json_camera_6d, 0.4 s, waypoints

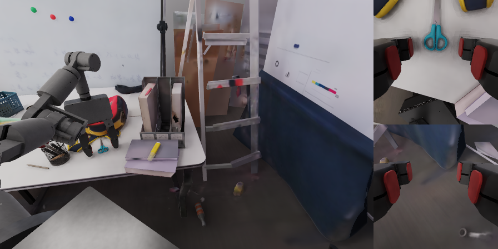R 679 557 733, 40 16 90, 85 30 -43, 106. L -443 124 936, -1 82 57, 89 -25 39, 106. Base. Head 31 35. Camera 662, 0 -82 -57
{"right": {"position": [0.679, 0.557, 0.733], "rotation": [0.338, -0.941, 0.014, 0.852, 0.300, -0.429], "gripper": 0.106}, "left": {"position": [-0.443, 0.124, 0.936], "rotation": [-0.463, -0.505, 0.729, 0.886, -0.254, 0.387], "gripper": 0.106}, "base": [0.000, 0.000, 0.000], "head": [0.542, 0.618]}

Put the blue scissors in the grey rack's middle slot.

{"right": {"position": [0.679, 0.558, 0.733], "rotation": [0.338, -0.941, 0.014, 0.852, 0.300, -0.429], "gripper": 0.106}, "left": {"position": [-0.444, 0.127, 0.938], "rotation": [-0.463, -0.505, 0.729, 0.886, -0.254, 0.387], "gripper": 0.106}, "base": [0.000, 0.000, 0.000], "head": [0.540, 0.618]}
